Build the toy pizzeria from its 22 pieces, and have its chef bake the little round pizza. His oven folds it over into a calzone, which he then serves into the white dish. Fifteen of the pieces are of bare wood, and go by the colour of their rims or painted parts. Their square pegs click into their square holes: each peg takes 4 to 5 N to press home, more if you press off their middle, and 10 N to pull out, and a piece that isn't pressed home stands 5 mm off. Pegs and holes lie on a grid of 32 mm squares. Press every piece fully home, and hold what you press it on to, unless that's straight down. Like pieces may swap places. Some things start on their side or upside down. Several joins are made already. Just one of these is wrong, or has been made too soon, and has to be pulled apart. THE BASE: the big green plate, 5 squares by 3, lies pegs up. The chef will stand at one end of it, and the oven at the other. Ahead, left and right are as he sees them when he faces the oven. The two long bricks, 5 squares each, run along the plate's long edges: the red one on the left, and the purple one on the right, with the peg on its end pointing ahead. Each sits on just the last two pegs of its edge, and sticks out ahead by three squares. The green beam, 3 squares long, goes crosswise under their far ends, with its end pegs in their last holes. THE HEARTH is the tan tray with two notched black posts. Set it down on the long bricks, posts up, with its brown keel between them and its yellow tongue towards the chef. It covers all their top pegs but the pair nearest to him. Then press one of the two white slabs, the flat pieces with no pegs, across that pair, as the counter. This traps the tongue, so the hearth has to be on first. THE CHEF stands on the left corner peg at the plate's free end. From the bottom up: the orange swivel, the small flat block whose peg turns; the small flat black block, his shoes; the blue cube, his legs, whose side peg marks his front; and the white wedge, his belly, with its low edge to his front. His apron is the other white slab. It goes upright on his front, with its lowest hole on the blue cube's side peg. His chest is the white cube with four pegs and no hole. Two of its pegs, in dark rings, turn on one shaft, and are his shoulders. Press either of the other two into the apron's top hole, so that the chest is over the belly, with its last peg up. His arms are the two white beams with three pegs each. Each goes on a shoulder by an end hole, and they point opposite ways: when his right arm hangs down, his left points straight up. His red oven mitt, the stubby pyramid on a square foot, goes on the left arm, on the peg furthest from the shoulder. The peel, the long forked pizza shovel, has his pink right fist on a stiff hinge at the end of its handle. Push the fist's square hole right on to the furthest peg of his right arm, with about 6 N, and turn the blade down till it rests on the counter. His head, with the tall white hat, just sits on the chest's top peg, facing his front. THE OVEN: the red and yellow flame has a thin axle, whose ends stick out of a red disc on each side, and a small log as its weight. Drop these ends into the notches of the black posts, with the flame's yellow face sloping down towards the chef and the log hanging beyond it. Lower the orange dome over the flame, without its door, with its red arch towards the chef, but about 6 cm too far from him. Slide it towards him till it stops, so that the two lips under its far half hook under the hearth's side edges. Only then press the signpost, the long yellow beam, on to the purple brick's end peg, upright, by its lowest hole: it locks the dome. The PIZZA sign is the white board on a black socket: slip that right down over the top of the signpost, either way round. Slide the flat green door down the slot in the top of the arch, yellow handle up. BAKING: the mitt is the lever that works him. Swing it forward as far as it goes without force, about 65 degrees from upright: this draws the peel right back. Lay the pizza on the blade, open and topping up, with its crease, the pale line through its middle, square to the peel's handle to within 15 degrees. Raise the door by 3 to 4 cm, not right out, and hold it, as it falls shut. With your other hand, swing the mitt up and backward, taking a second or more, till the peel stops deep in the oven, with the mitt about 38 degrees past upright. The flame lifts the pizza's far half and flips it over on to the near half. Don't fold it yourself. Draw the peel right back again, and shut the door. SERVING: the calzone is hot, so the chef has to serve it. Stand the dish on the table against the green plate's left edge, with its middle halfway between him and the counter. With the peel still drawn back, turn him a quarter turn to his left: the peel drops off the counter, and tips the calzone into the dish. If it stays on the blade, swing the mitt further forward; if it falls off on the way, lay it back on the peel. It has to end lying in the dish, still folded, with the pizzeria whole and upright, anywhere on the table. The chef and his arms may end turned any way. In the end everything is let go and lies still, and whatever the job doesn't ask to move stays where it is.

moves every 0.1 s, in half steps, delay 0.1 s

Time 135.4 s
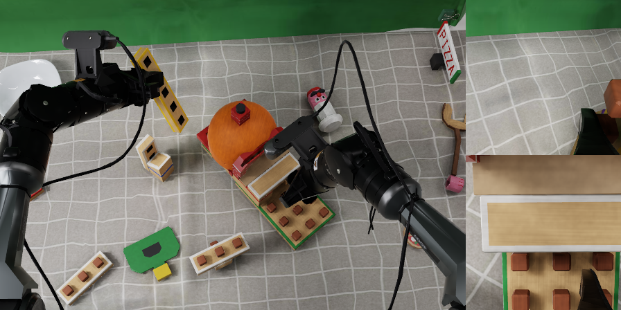C568 R528722328484597520577500564032 L469692362555559559584460463027

L563514543535534519490
L563516541535534519490
L565516539535532517490
L566518535537532517490
L560516530535528515490
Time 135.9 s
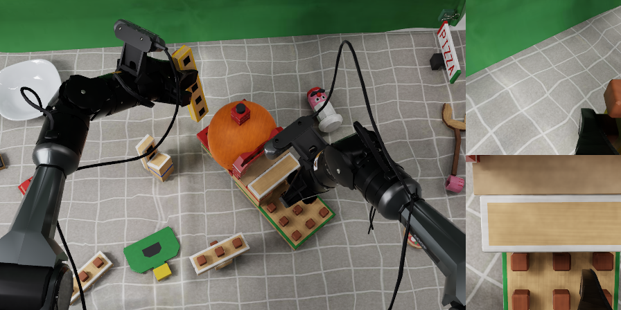C568 R528722328484597520577500564032 L482700369562554556575480436027

L544506523527520510490
L537500519523516508490
L533496514522514508490
L531494512520512505490
L527492510516510503490
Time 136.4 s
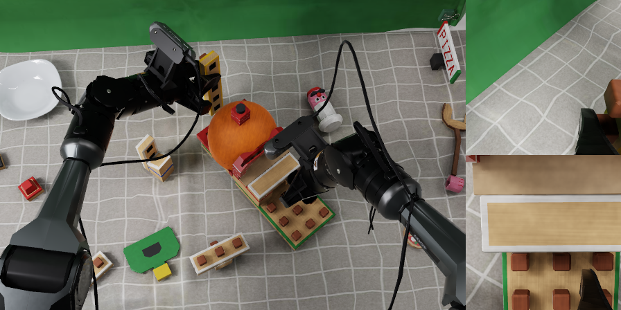C568 R528722328484597520577500564032 L490706372566552554566494425027

L522486504512504501490
L516482499508502501490
L515480493506500498490
L515478489
L515474489506498498490
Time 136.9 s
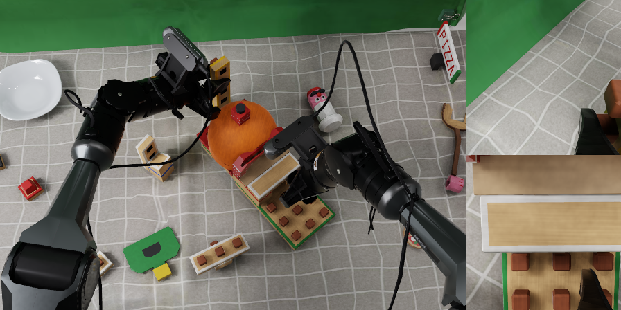C568 R528722328484597520577500564032 L494708371567551554563498423027

L513472491506498498490
L508472497506500498490
L504472500
L502474502
L502474502
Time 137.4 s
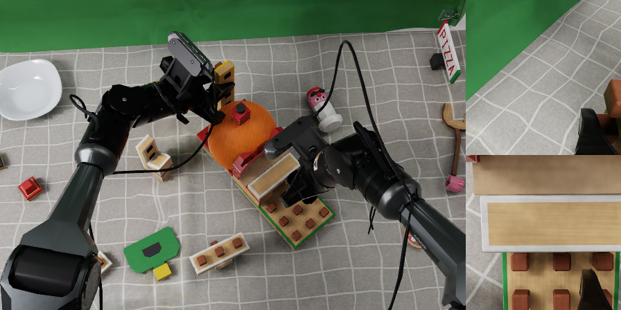C568 R528722328484597520577500564032 L495708369567551554563498423027

L502474502
L502474502
L502474502
L502478502
L502484502
L502490502
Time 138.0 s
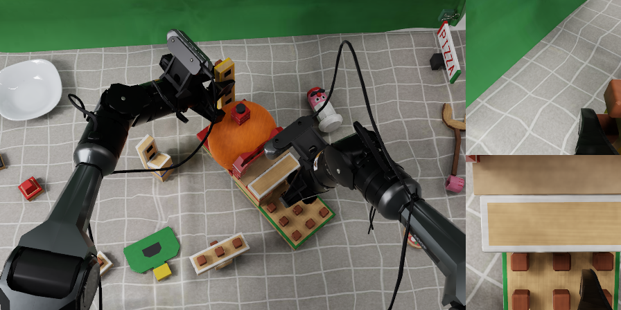C568 R528722328484597520577500564032 L495705369567550555563499423027

L500492502
L502492502
L502492502
L500492502
L500492502
L502492502
L502492502
L500492502
L500492502
L502492502
R498512504 L502492502
R496522506 L502494502
R496524506 L502494502
R496522504 L502492502
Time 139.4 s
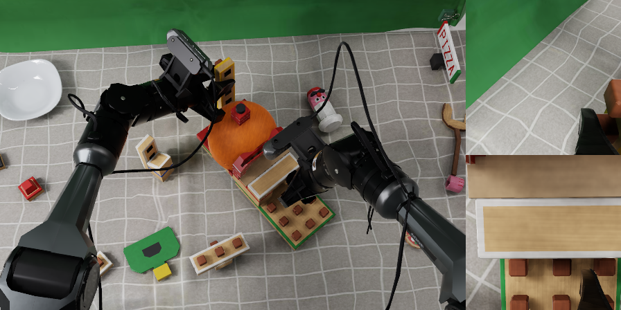C568 R528724329484597520577500564032 L495705369567550555563499423027

R498520502 L500492502
R498520502 L502492502
R500522500 L502494502
R500518498 L500492502
R500516498 L500492502
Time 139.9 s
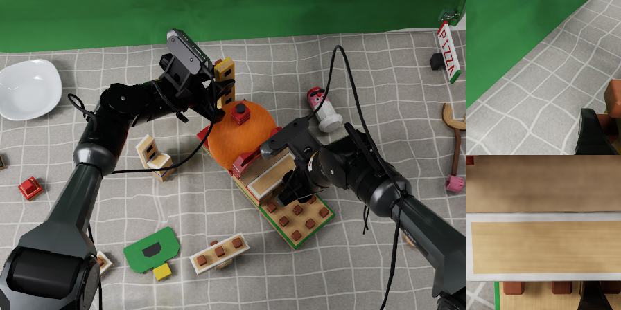C568 R527728330484596521577499563032 L495705369567550555563499423027

R500516496 L502494502
R500514496 L502494502
R500510494 L500492502
R502508494498500502468 L500492502
R502506494498500502468 L502492502
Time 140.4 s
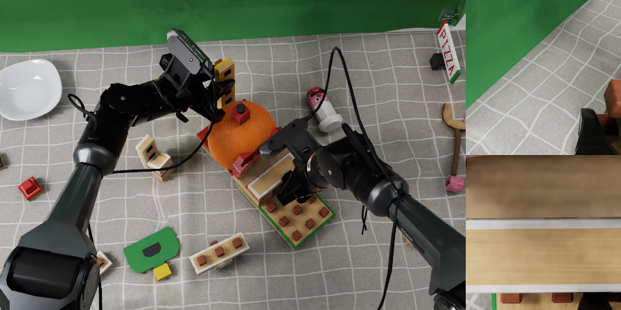C568 R526729330484596521577499563017 L495705369567550555564499423027

R502506494498500500484 L500494502
R502506494498500500488 L500492502
R502506494498500500488 L502492502
R502506494498500500488 L502494502
R502506494 L500494502
R502506494 L502492502
R502506494 L502494502
R502506494 L500492502
R502506494 L500492502
R502506494 L500494502
R504504496 L502494502
R504504496 L502494502
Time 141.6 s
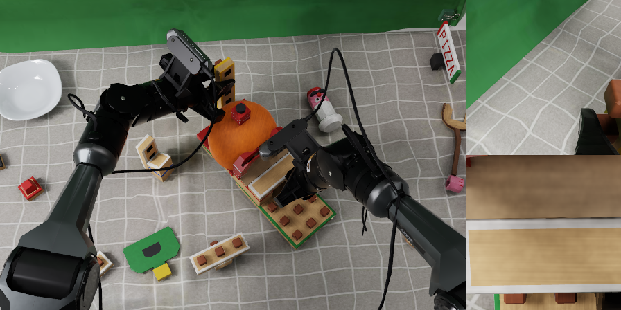C568 R526729330483596521577499564013 L495705369567550555564499423027

R502504496 L500494502
R502504496 L500492502
R502504496 L500494502
R504504496 L502494502
R504504496 L502494502
R504504496 L502492500500498500490
R502504496 L504488496
R502504494 L504490498
R502504496 L502496498
R502504496
R502504496
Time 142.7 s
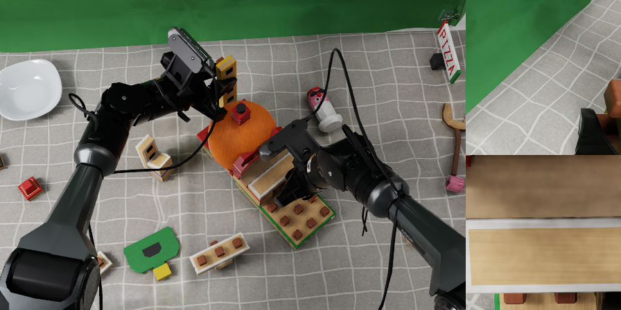C568 R526729330483596521577499564013 L496704369567549555564499423027

R502504496
R502504496
R502504496
R502504496
R502504496
R502504496
R500502496
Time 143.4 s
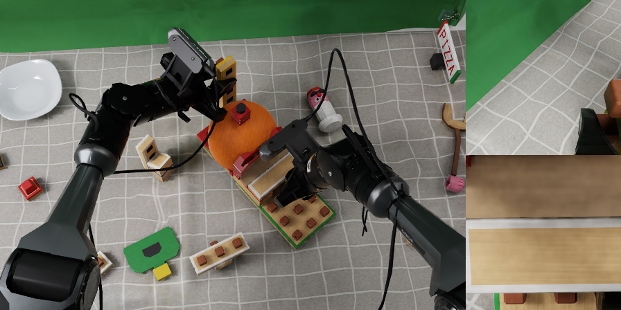C568 R526729330483596521577499564013 L496704369567550555564499423027

R500504496
R500504496
R502504496 L502500498
R502504496 L502500496
R502504496 L504500494
R500504496 L506500494
R500502498 L508500495498500498490
R500500498500500502490 L510500495496502496490
L510500495
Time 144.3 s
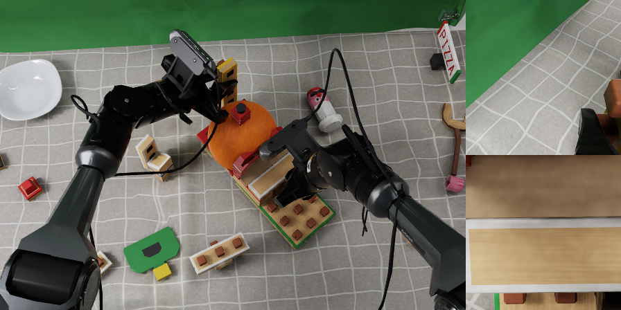C568 R526729330483596521577499564013 L496704368566550556565499424027

L510500495
R500502496 L506500496498502498490
R500504496498500500490 L502498500500500500490
R500504496
R500502496
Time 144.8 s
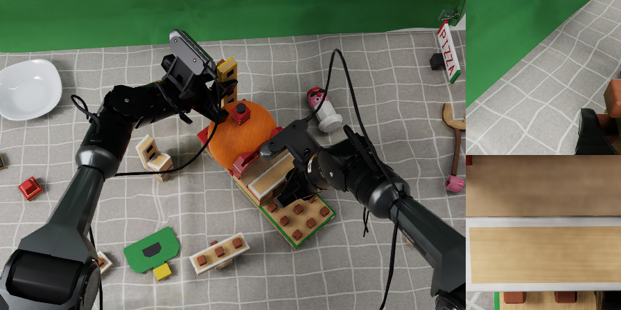C568 R526729330482596522577499564013 L496704369566550556565499424027

R500504496 L504500498
R500504496 L504500498
R502504496 L504500498
R502504496 L504500498
R500504496 L504500498
R500504496 L504500498
R500502496 L504500498
R500502496
R500504496
R502504496
R502502496
R502504496 L504496498502500498490
R500504496 L506492498
R500502496 L508492499
R500502496 L508492497
R500502498 L510492495
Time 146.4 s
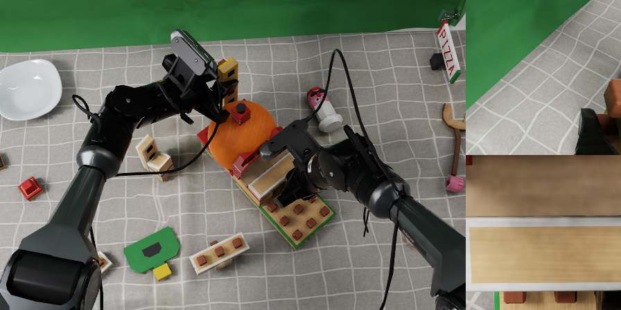C568 R526729330482596522577500564013 L497704369566550556565500424027

R500500500 L510494495500502496490
R498500500 L511496491
R498498502500502500490 L513498489498504496490
R498498504 L511502489496504498490
R498498504 L511504489494504498490
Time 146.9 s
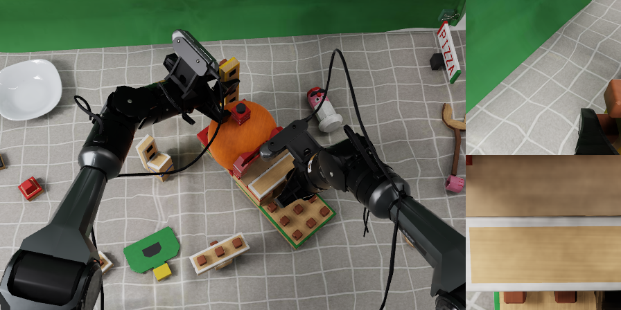C568 R526729330482596522577500564013 L497704369566549557565501424027

R500500500 L507502490494502498490
R502502498498500498490 L500502494496500498490
R502504496 L498502496
R502504496 L500502496
R502502498 L500502496
R502502496 L500502496
R502502498 L500502496
R502502498 L500502496
R502502498 L498502496
L500502496
R502502498 L500502496
L500502496
L500502496
L500502496
L500502496
L500502496
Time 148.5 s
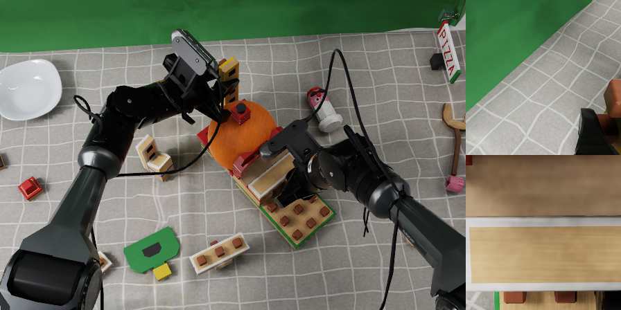C568 R526729330482596522577500564013 L497704369566550557565500424027

L502502496
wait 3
L502500494
L504498494500500500490
R496496506502502502490 L519502481494504496490
R491490511504502504490 L538506469487508491490
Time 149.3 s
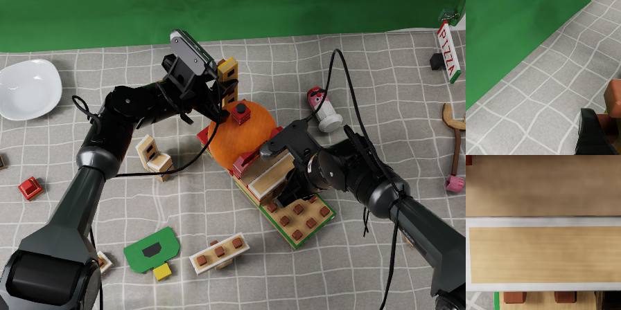C568 R526729330482596522577500564013 L496704368566550556565500424027

R489486515508500505490 L549506465483510487490
R484482521510500507490 L551508464481512487490
R480478525511500509490 L561510458479514484490
R478476526513500509490 L572512451477518484490
R476472530515500509490 L578514446475518484490
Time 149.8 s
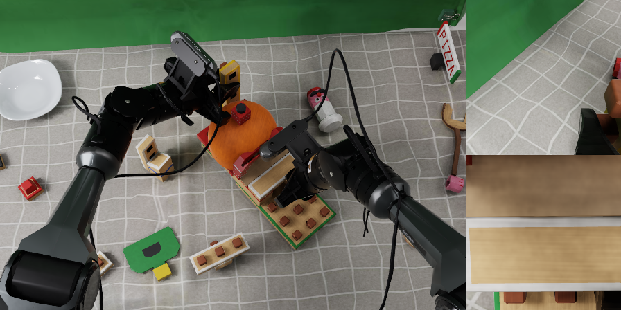C568 R526729330482596522577500564013 L497704367568550554564496423027

R473470534517500511490 L587514440475520482490
R473470534517500511490 L585514440475520484490
R473470534517500511490 L585514440475520484490
R475470534517498509490 L586516442479512486490
R475470534517498509490 L588516442481504489490
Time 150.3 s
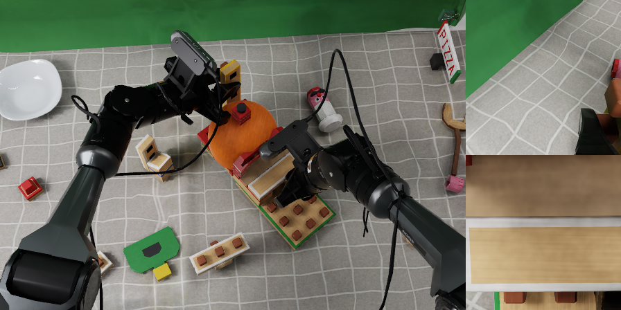C568 R526729330483596522577500563013 L498704367569550553564495423027

R475470534517498509490 L584516442479512486490
R473470534517498511490 L580514442475524484490
R473470534517498511490 L574514443471532480490
R473470534517498509490 L572514441469538480490
R473470534517498509490 L574514441473524484490
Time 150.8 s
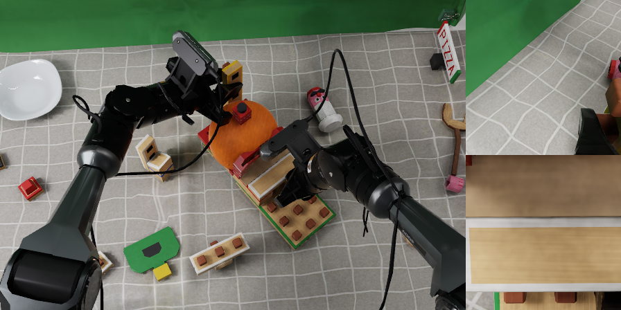C568 R526729330483596521578500563013 L499704367571549550560494421027

R475470536517498509490 L577514439477510488490
R475470536519496509490 L577518437482510493490
R475470536519496511490 L579520436484516495490
R475470536519496511490 L574516443477514488490
R475470536519496509490 L568512451467510480490
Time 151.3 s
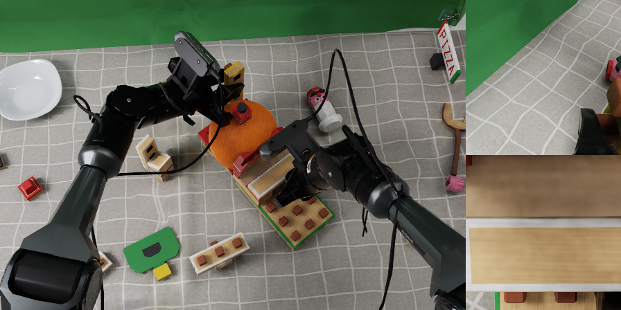C568 R526729330483596521578500562013 L499704367570549552562495422027

R484478527514496507490 L547510465479506486490
R489486519510496505490 L530506474486502493490
R493490514508496505490 L521506482492500497490
R495494510506496502490 L513504489496498500490
R497496508504496502490 L504502494500498502490
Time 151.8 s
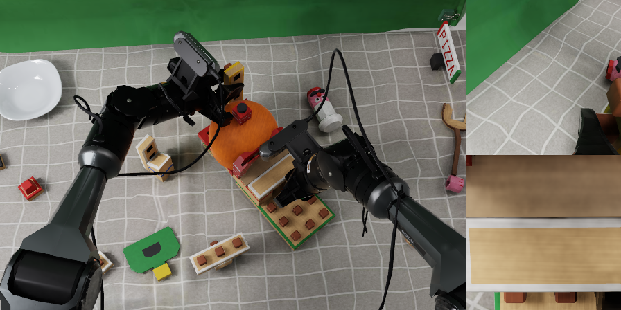C568 R526729330483596521578500563013 L499704366569549553563495422027

R500498506502496500490 L500500500504496504490
R500500504 L496500504506496504490
R502500502 L491500507508496507490
R502502502500498500490 L489498511509494509490
L487498513508494507490
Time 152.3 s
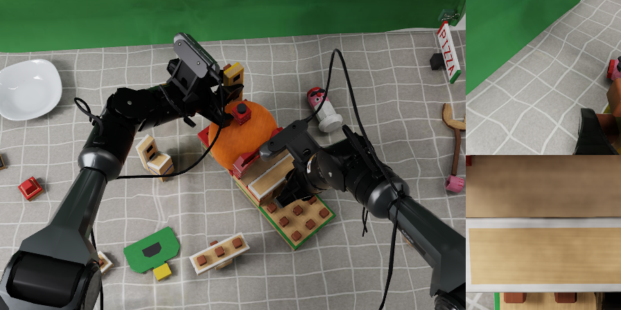C568 R526729330483596521578500563013 L499704366569549553563495423027

L485498517508496507490
L487498513508496507490
L489498509508496507490
L489498509508496507490
L489498511508496507490
L489498511508496507490
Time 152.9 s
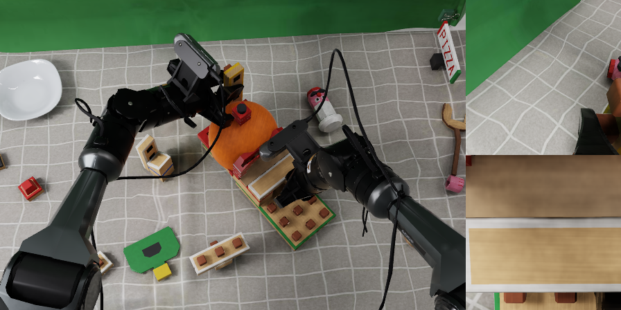C568 R526729330483596521578500563013 L499704366568549554563496423027

L489498511508496507490
L489498511508496507490
L489498511508496507490
L489498511508496507490
L491498509506496504490
L491498509506496504490
L491498509504496504490
L491498509504496504490
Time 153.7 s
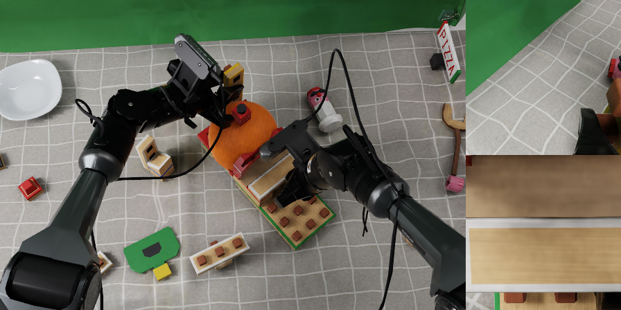C568 R526729330483596521577500563013 L499704366568550554564497423027

L491498509504496504490
L491498509
L491500509
L491498509
L491498509
L491498509
R498500500500500500519 L491498509504498502514
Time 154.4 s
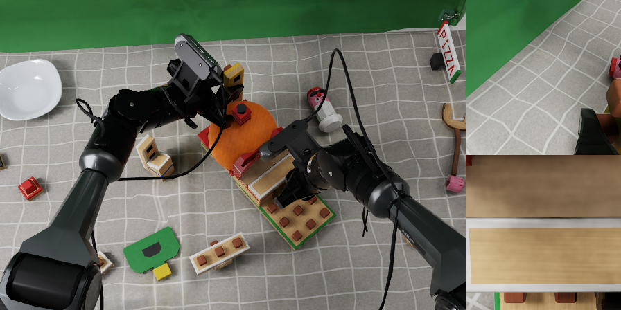C568 R526729330483596521577500564013 L499704366567550554564498423027

R500500500500500500519 L491500509504498502507
R500498500500502500514 L493498508
R500490504502506502500 L493498508
R502490504504506502500 L493498508
R502490504504506502500 L493498508
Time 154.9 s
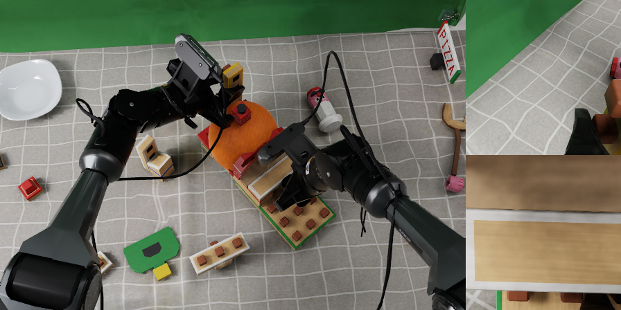C568 R526731329483597519575500566031 L499704366567550555564498423034

R502490506502506502500 L493498508
R504470500502506504500 L478488496
R508450495502506502500 L465478483
R511426493504506502500 L452470470
R511402493506508504500 L442464464
R491384509518500503500 L443462452498496498500
R474378524528492502500 L448458442
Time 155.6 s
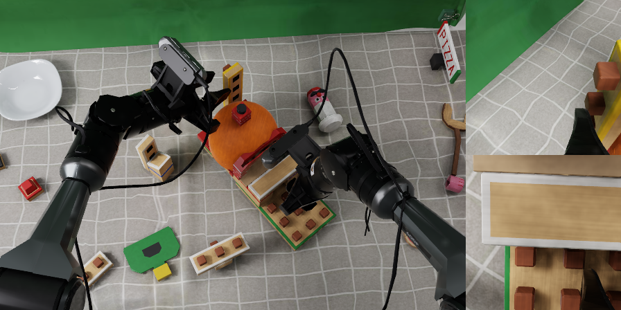C568 R528725326485598515574501567031 L491698361565550557565501424034

R472394528530490500500 L464466449496498498500
R466398524530488500500 L466470445494498500500
R464394521532488500500 L462474437492496499500
R462388523534486500500 L457474431490494501500
R462380521536486501500 L453478428490492501500
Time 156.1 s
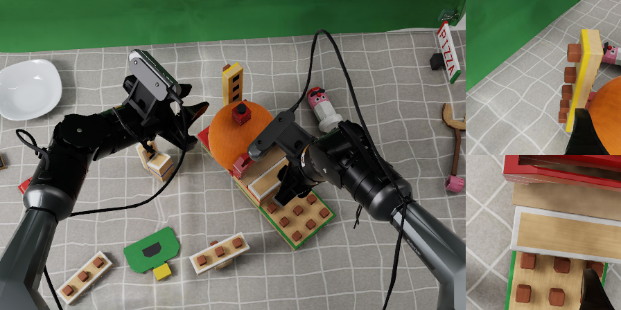C568 R522711330487595528564487576031 L482689349563551558568501426034

R462376519536488501500 L451482426490490501500
R463374515536488501500 L451486424488490503500
R465370511536488501521 L451492424488488503500
R467366510536490503521 L452496422486486503500
R469362508538490505510 L452500422486486503500
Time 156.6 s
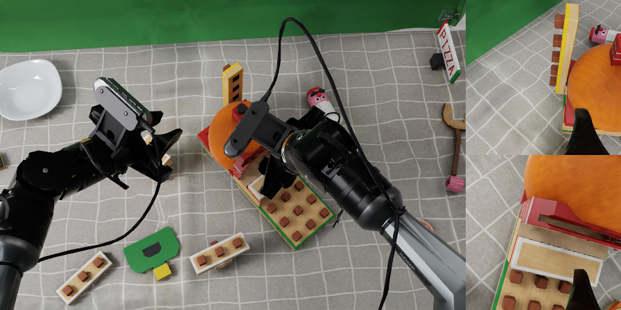C568 R515696332488590542551469580051 L473684333557556561573499432034

R480390505530496506500 L466504447490490501500
R482390501529496508500 L466508447490488503500
R482382497531496508500 L460510441488486503500
R478366496536494507500 L451510428486482503500
R484384497529498510500 L464510449490488503500
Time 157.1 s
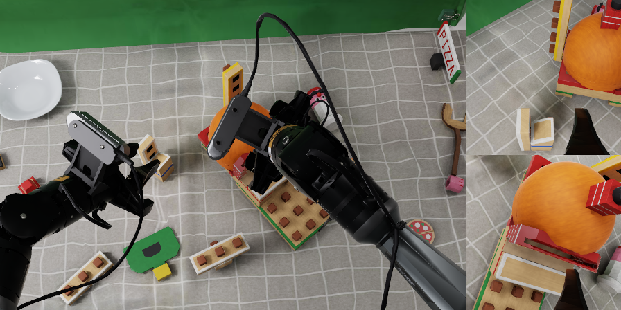C568 R510682333487583554543455578051 L465683321549560563580498440034

R488382493529498510500 L466516447490486503500
R489376489529498510500 L462520439490484503500
R485364485533496510500 L453522426488480503500
R491384487527498512500 L463516451492484503500
R489394483529496512500 L466520449492484503500
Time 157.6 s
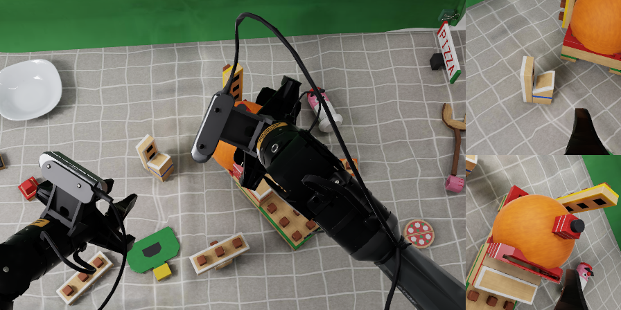C568 R505668332484575565537444574051 L458684309541565565585498448034

R485398481531494510500 L462526441490482503500
R478392478533490510500 L455530429490478503500
R483404485527492512500 L465524451492482501500
R477420484527488512500 L468528449492482501500
R469432482527484512500 L464534441492480503500
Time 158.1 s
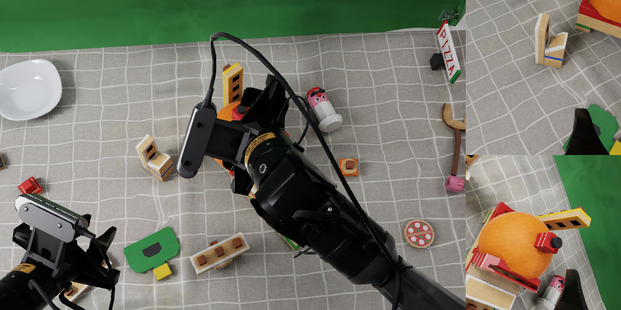C568 R501661329482567572528434569051 L451687297532567567591499458034

R462438477529480510500 L461538433492478503500
R450458470528474506500 L462538439492478503500
R442472466528468504500 L466538447492480503500
R456468471522476508500 L477528464494486502500
R456472467519474509500 L485520481494492500500
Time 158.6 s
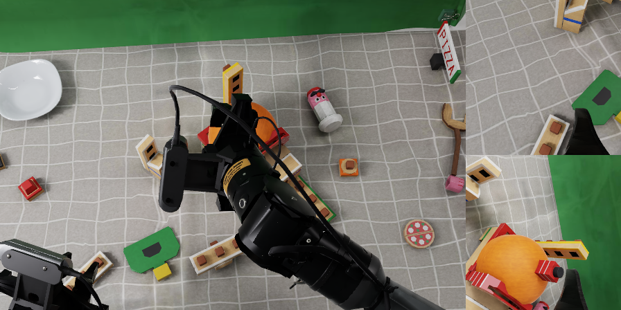C568 R490664324471560575509424565051 L445693286521570569595501470034

R453476460519470509500 L493512491494496500500
R461472463517474511500 L496510496
R457474457517472511500 L498510496
R455478451517470509500 L498508496
R461472455515474511500 L498508496
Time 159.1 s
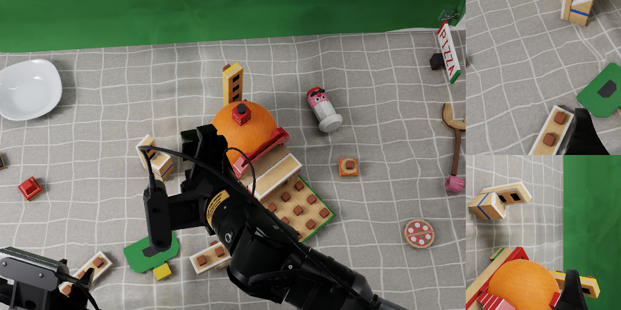C568 R482671318460557572492420560051 L444693285519570569596501472034

R462478449513472511500 L498508496
R460480443513468511500 L498508496
R464476445511470513500 L498508496
R464480439511470513500 L498508498
R465482435511468513500 L500508498
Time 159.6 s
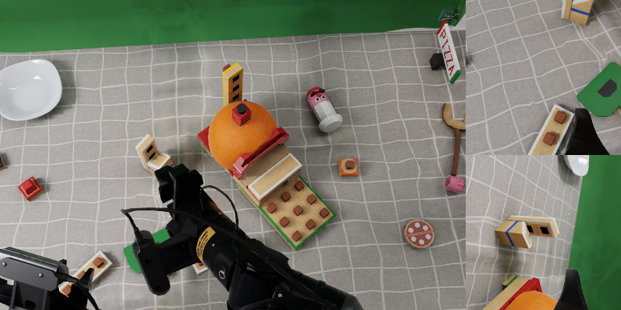C568 R475679308448557564476418552051 L444693285519570568596501472034

R468480438509470513500 L500508496
R471482434507470513500 L498508498
R471484428505468512500 L498508498
R473484430505470512500 L498508498
R475484426505470512500 L498508498
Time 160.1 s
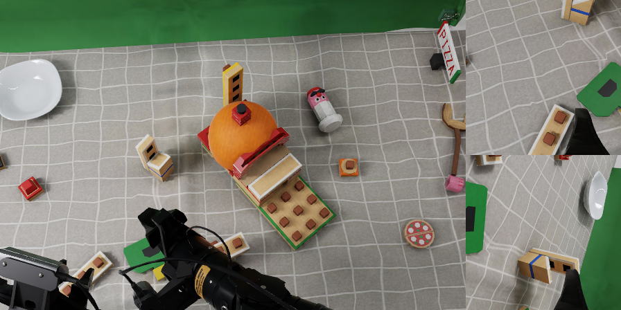C568 R470688295438557553461418542051 L444693285519570568596501472034

R480486422503468514500 L498508498
R482486422503468514500 L498508498
R484486421501468514500 L498508498
R486488419499468512500 L500508496
R490488417499468512500 L500506496
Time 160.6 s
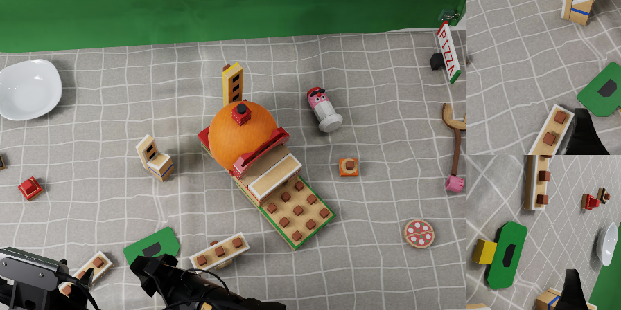C568 R468697281429559539450419531051 L444693285519570568596501472034

R494490417499468512500 L500506498
R496492415495470512500 L498508498
R496490417495472512500 L498508498
R497498428504470504500 L498508498
R499504434508468501500 L500506498
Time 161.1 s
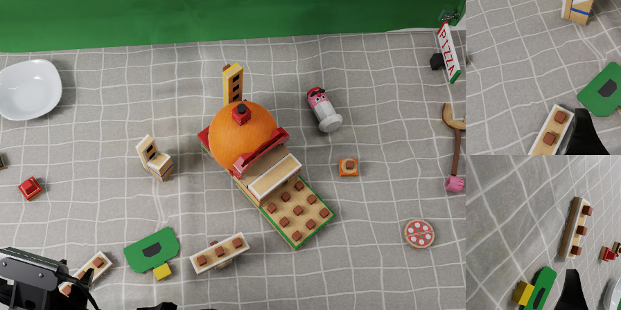C568 R469706266426562523440422516051 L444693285519570568596501472034

R495504466519474493500 L500506498
R490502493525480490500 L500506498
R487500519531488484500 L498506498
R485496535533494484500 L498506498
R485492541533496484500 L498506498
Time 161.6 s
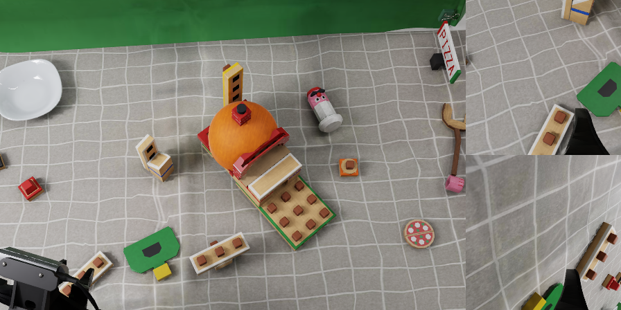C568 R470715265433570525427432492051 L444693285519570568596501472034

R485490543533496482500 L500506498
R487490541534494480500 L500506498
R489490541534494480500 L500506498
R491490539532494480500 L498506498
R491488537532494480500 L498504498
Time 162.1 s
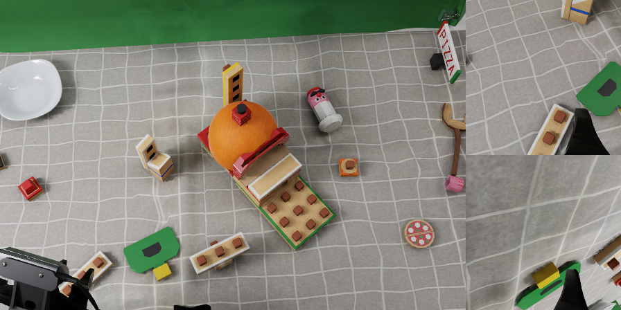C568 R470720274445575537416452474051 L444693285519570568596501472034

R493486538530494478500 L498506498
R495486536530494476500 L500506498
R497486536528494476500 L500506498
R500486534526494474500 L500504498
R494478524517496487500 L498506498
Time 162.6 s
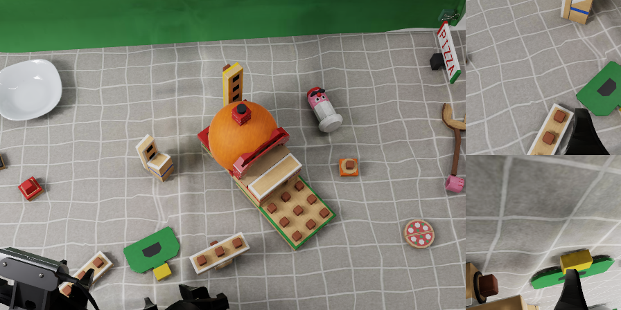C568 R472726282463578551410484458051 L444694285519570568596501472034

R495476520517496489500 L498506498
R495476518515498491500 L498506498
R493474516513500493500 L500506498
R489474515508500499500 L500506498
R483474513506502506500 L500506498
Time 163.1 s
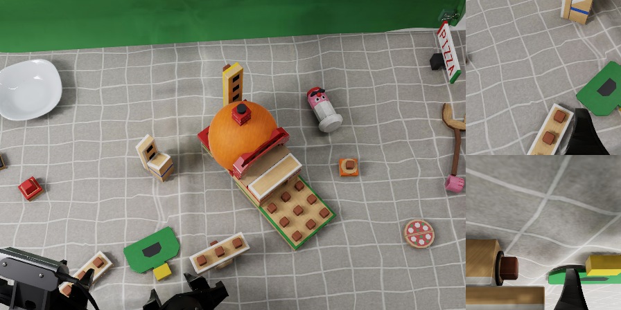C568 R474728285472578556411502454051 L444694285519570568596501472034

R481478513503502510500 L498506498
R481478515503504510500 L498506498
R481476515503504512500 L498506498
R481472513501504512500 L498506498
R483468511501504514500 L500506498
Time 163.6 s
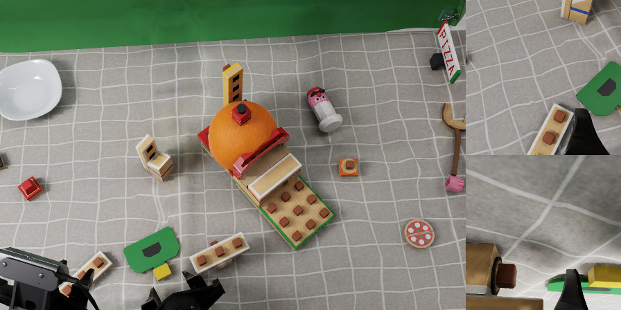C568 R473731287474578557412505452051 L444694285519570568596501472034

R481464509501504514500 L500506498
R483464507501506516500 L500506498
R482464505501504516500 L498506498
R484464505501504516500 L498506498
R484464505501504514500 L498506498
R484464503499506514500 L498506498
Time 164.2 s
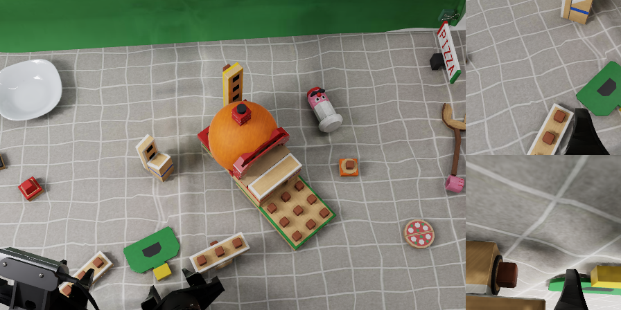C568 R473731287474578557412506452051 L444694285519571568596501472034

R484464503499506516500 L500506498
R484464503499506516500 L500504498
R486466503499506514500 L500504498
R486466503499506514500 L498504498
R486466503499506514500 L498504498
R486466503499506514500 L498504500
R486466503499506516500 L500504498
R490470503499506514500 L500504498
